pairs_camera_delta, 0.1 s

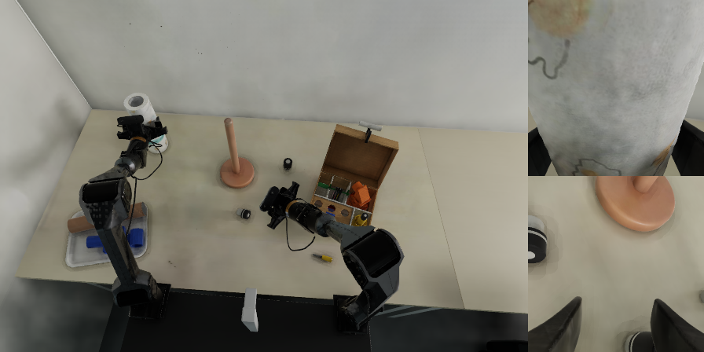R 33 82 1026, -41 -15 90, 50 -86 9, 50. L -428 -195 1099, -13 -65 75, 99 -12 7, 81. Camera 1021, 1 -48 -88

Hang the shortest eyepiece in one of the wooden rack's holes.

R: position x=-27 y=+13 z=+12 rotation rx=-0.7 ry=-10.3 rz=+2.2 grip=+1 | L: position x=+6 y=-17 z=-31 rotation rx=-0.1 ry=+0.2 rz=+0.4 grip=-40
